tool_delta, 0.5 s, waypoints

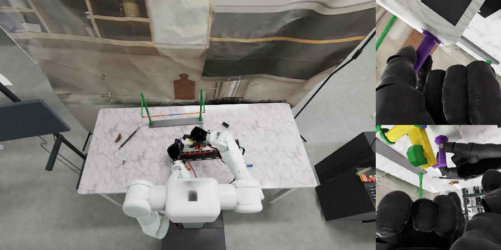R -21 1150 578, -55 77 -33, 59 7 -81, 47, tips -11 -132 203, -15 -178 194, -12 -132 120, 20 -127 119, 24 -145 107. L -72 1257 631, 61 18 77, -78 -1 62, 12, tips -6 148 204, -3 161 189, -15 134 118, 3 130 110, 11 131 104. Camera 1382, -2 85 52, 100 2 0

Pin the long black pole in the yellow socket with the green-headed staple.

R526485485521483530502t500500500i500500500r500500500 L500500500500500500488t500500500i500500500r500500500
